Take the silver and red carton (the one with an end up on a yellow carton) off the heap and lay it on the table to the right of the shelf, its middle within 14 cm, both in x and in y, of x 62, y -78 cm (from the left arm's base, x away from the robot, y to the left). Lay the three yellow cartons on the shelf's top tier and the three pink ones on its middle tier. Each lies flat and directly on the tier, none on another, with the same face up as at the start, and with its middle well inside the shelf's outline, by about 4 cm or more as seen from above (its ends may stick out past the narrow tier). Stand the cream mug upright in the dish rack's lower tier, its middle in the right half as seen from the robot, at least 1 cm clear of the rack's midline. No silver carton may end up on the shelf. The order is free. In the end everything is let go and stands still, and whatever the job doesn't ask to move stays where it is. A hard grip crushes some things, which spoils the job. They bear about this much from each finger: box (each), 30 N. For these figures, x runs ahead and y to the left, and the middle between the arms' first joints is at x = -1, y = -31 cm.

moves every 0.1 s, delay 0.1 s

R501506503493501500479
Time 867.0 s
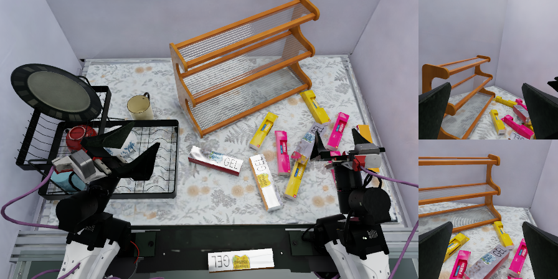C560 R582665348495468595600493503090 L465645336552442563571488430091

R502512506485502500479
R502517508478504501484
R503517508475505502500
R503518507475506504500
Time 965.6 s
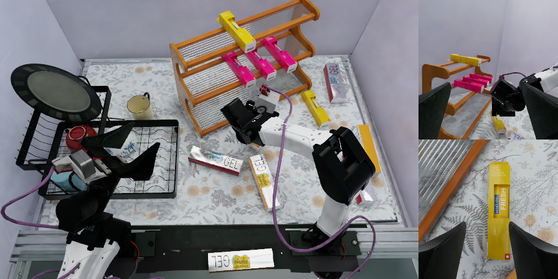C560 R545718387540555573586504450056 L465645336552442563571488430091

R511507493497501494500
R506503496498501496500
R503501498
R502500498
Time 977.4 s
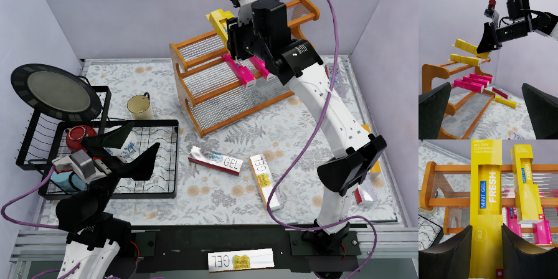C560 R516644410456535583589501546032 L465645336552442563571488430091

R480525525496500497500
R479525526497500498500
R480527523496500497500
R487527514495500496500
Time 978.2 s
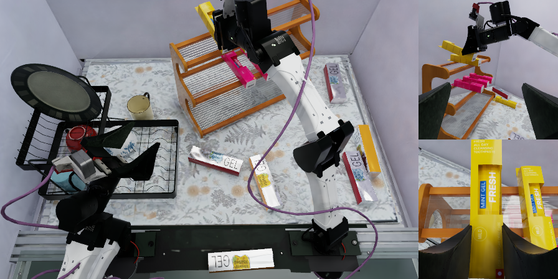C560 R510649421456534583589501546032 L465645336552442563571488430091

R495532502493500495500
R494535502492500495500
R494537503492500495500
R494539504491500495500
R494537503492500495500
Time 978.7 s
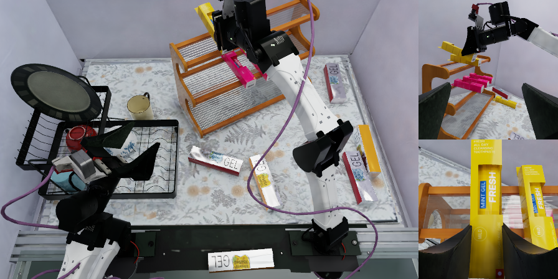C560 R509650421456535583589501546032 L465645336552442563571488430091

R494534502492500495500
R495531500493500495500
R496528500493500496500
R496526499493500496500
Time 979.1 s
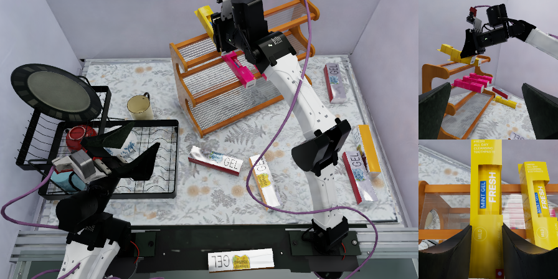C560 R509652422457536582589501546032 L465645336552442563571488430091

R497526499493500496500
R497525499494500496500
R498519499495500497500
R499510498497500498500
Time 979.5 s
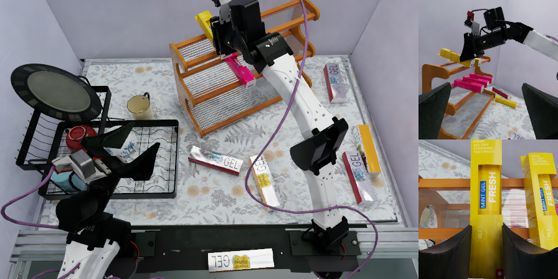C560 R509658422458542581589500546032 L465645336552442563571488430091

R499503499
hold
R500496500
R500496500
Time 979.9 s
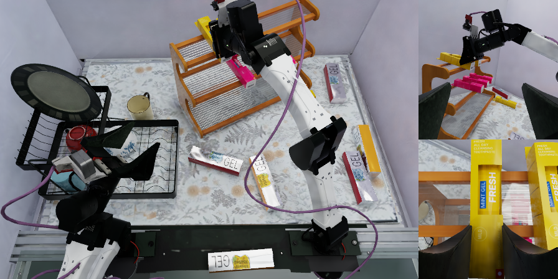C560 R508660422458544580589500546032 L465645336552442563571488430091

R500496500
R500496500
R500496500
R500496500
R500497500
R500498500
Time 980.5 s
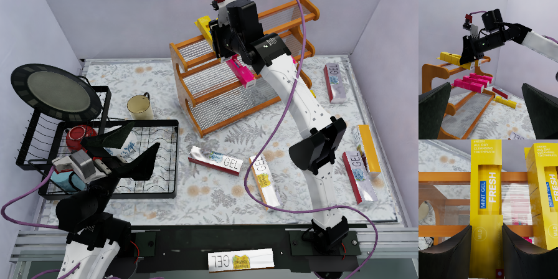C560 R508659422458544580589500546032 L465645336552442563571488430091

hold
R500498500
hold
R500498500
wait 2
R500498500501500501524
R500498500501500501524
R500498500501500501520
